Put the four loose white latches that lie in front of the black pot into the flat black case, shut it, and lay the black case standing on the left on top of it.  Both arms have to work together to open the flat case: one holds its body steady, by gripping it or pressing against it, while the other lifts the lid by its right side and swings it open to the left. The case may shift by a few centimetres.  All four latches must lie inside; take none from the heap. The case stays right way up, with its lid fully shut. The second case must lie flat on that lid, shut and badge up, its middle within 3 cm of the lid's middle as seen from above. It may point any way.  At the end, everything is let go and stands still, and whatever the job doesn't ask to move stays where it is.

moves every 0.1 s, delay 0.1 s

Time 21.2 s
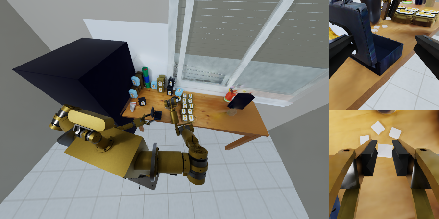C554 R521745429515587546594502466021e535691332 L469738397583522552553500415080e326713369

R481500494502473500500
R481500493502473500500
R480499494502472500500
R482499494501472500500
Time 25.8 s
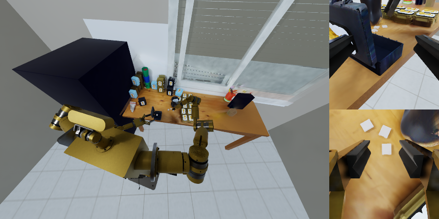C554 R532745435468588536573499568041e570679336 L469738397583522552553500415080e326713369

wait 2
R499509502
R499517504
R497523505
R495526506
R494520504499500500494
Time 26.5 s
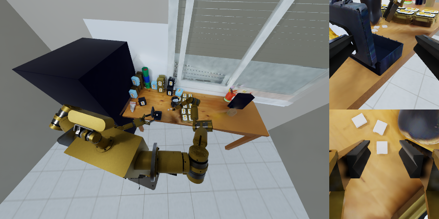C554 R533753437469588536574498567041e568679336 L469738397583522552553500415080e326713369

R494515503499500500494
R496506502500500500489
R498501500500500500489
R499500500500500500489
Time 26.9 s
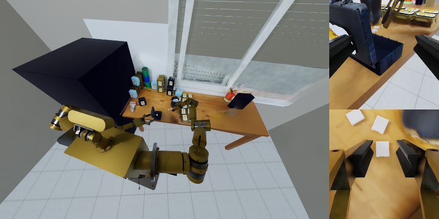C554 R532758438469588536574499567031e565679337 L469738397583522552553500415080e326713369

R500500500500500500489
R500500500500500500489
R500500501500500500489
R500500500500500500490
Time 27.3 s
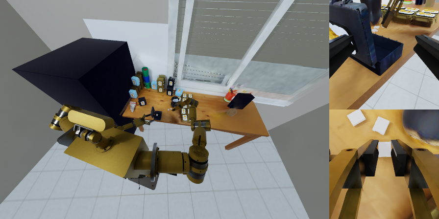C554 R531757438469588536574499567017e565679337 L469738397583522552553500415080e326713369

R500500500500500500494
R500501499500500500494
R500500500500500500494
R500501500500500500504
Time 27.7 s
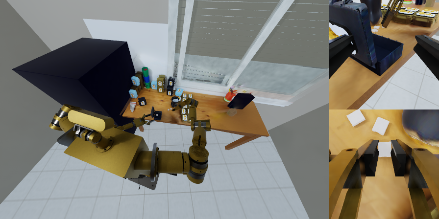C554 R531757438469588536574499567017e565679337 L469738397583522552553500415080e326713369

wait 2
R501489499
R502478498
R492472494501496501500
R484471490501493501500
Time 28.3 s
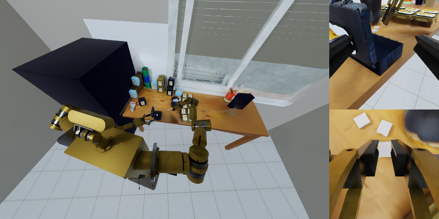C554 R530753436468588535573500568017e566679337 L469738397583522552553500415080e326713369

R469481484501488501500
R456491479502484502500
R452495477502483503500
R450497474501482503500
